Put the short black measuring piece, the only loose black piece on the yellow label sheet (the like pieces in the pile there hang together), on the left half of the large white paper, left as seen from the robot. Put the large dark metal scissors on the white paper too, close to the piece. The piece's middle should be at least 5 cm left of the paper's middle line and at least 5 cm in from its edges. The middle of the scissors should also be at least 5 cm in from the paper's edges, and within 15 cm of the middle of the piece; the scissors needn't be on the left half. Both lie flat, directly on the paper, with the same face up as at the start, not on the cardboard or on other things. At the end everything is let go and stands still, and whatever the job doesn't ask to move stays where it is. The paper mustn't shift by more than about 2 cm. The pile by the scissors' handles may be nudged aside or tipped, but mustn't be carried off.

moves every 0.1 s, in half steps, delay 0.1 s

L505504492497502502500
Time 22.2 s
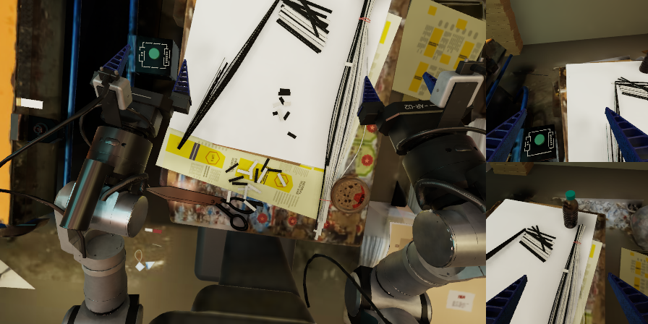C596 R570623277495557582600500506104e569620171 L462626287523528593597501476104e435618159

L509510485492504505500
L517518467484510513490e459490503
L524524456478514517490e446486509
L528528448474516519486
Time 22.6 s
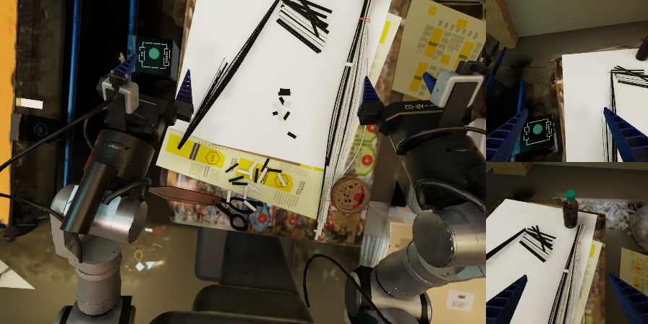C596 R570623277495557582600500506104e569620171 L465630281526541588595506469095e431617160

L530526447475516516491
L530526447473516517488
L532526446474516519491
L533524448474516519487e482500543
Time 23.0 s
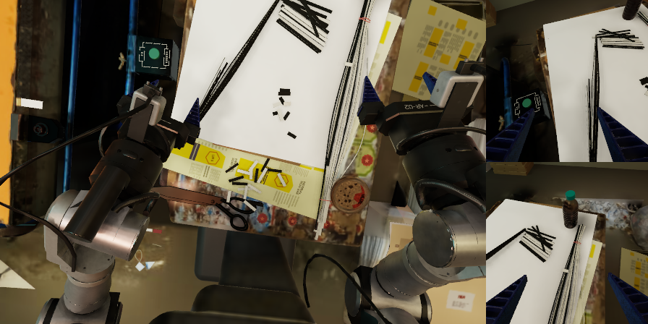C596 R570623277495557582600500506104e569620171 L470637270528561574590511457079e426616165

L530528447474516519491e487500549
L531526449474518519488
L532528446473516517492
L530526447473516517487
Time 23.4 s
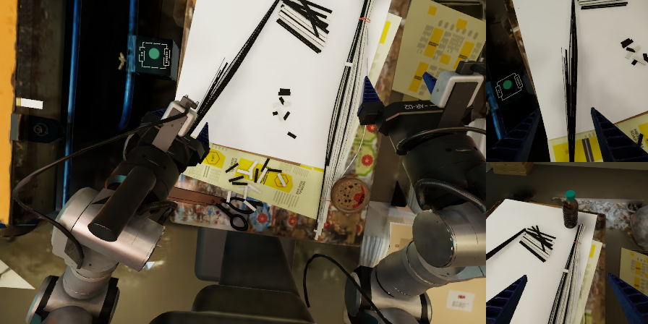C596 R570623277495557582600500506104e569620171 L476644258526578557582513445064e425617174

L532528446473516517491
L533530448473516517487
L532530446472516519491e512496566
L529530445472516519487e453452622
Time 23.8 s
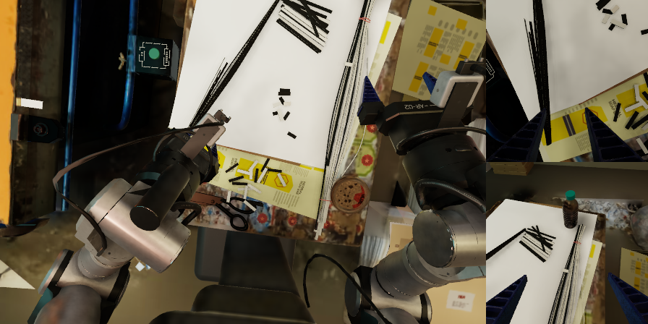C596 R570623277495557582600500506104e569620171 L483650246520591536574510433047e428615188

L526530448474518522492
L518530455476518523488
L520526461480516518491
L513518472484510513495
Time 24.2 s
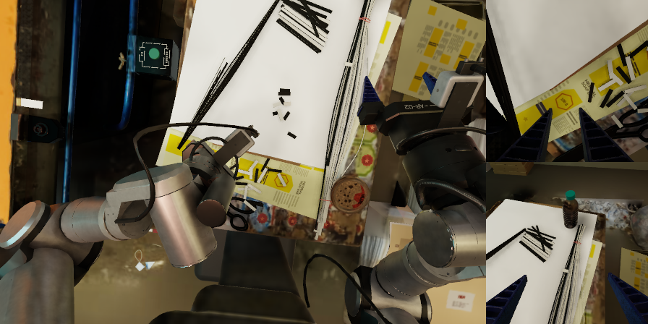C596 R570623277495557582600500506104e569620171 L488656235511598516565506424032e424607208

L511514476488508510492e515476545
L507514478489508509493e515478538
L507512481491506508500
L506510487493504507500
